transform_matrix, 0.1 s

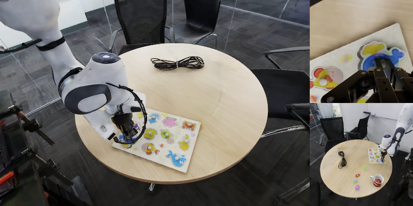R 453 -115 24, -8 0 -100, -5 100 0, 13. Camera 341 -493 589, 39 56 -73, 75 -65 -9
matrix: -0.995 -0.053 -0.082 0.453 -0.053 0.999 0.000 -0.115 0.082 0.004 -0.997 0.024; gripper: 0.013

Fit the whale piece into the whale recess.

matrix: -0.994 -0.061 -0.096 0.457 -0.059 0.998 -0.020 -0.119 0.097 -0.014 -0.995 0.021; gripper: 0.000
